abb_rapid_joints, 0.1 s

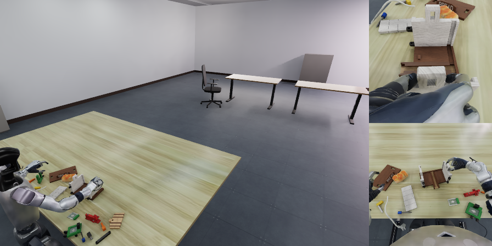R joints -41 -32 22 37 -9 -15 30, 380 -83 125, -15 81 -57, 98 20 2, 33, tips -3 72 135, -1 119 133, -11 81 86, -26 81 86, -39 85 77. L joints 40 111 -21 -41 -17 20 89, 239 248 218, 76 -24 -60, 65 15 75, 43, tips -1 70 136, -1 127 135, 12 82 88, 27 82 88, 40 86 79. Camera -206 -1270 1109, 76 50 -41, 55 -84 0
T_ROB_R: MoveAbsJ [-40.7,-32.3,21.7,36.8,-9.1,-15.2,29.8], vmax, fine, tool0;
T_ROB_R: g_MoveTo 33.5;
T_ROB_R: Set_thumb [-3.1,72.1,135.2];
T_ROB_R: Set_index [-1.2,119.4,133.2];
T_ROB_R: Set_middle [-11.5,80.7,86.5];
T_ROB_R: Set_ring [-26.4,81.3,85.7];
T_ROB_R: Set_little [-39.3,84.9,76.8];
T_ROB_L: MoveAbsJ [39.5,111.5,-21.0,-40.8,-17.0,20.1,88.5], vmax, fine, tool0;
T_ROB_L: g_MoveTo 42.8;
T_ROB_L: Set_thumb [-0.6,69.7,135.7];
T_ROB_L: Set_index [-0.6,127.2,135.1];
T_ROB_L: Set_middle [11.7,81.7,87.9];
T_ROB_L: Set_ring [26.8,82.0,88.1];
T_ROB_L: Set_little [40.1,85.5,79.3];

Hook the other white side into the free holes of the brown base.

T_ROB_R: MoveAbsJ [-41.5,-31.5,22.2,40.9,-9.7,-18.5,29.1], vmax, fine, tool0;
T_ROB_R: g_MoveTo 0.0;
T_ROB_R: Set_thumb [-3.1,71.9,135.3];
T_ROB_L: g_MoveTo 46.5;
T_ROB_L: Set_thumb [-0.5,70.2,135.6];
T_ROB_L: Set_index [-0.4,126.3,135.1];
